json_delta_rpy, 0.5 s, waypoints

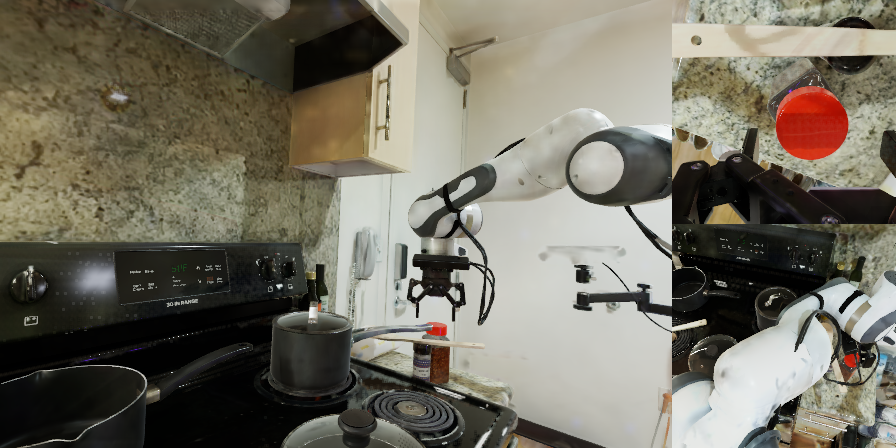R 525 -447 90, -2 2 -100, 98 19 -1, 88. Camera 348 500 317, 46 -89 2, -89 -46 5

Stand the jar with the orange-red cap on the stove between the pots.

{"arm": {"position": {"x": -1.8, "y": 6.4, "z": -28.2}, "rotation": {"roll": -0.6, "pitch": -1.1, "yaw": 0.1}}}
